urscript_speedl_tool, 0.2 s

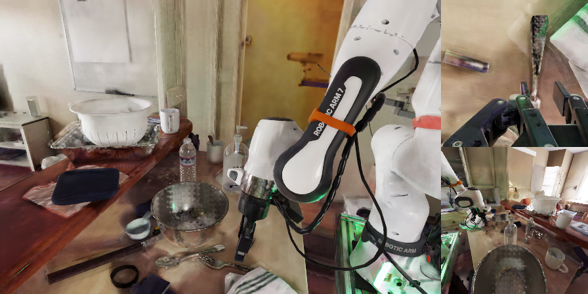R 65 478 478, -19 97 -14, -17 -17 -97, 34. Camera 528, 1 38 93, 100 -3 0

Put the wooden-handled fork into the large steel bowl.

speedl(in_tool([0.000, 0.000, -0.002, 0.00, 0.00, 0.00]), a=5)
rq_move(158)
